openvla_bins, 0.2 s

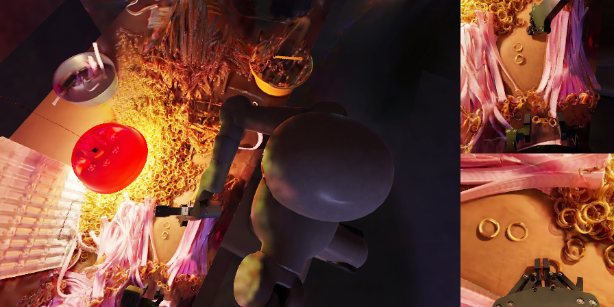R -221 269 966, -57 30 77, -5 -94 33, 3. L -253 441 724, 11 -25 96, 98 18 -7, 35. Camera 1014, 0 -34 -94

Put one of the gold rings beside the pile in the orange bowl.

128 128 128 128 128 128 0 128 128 128 128 128 128 128
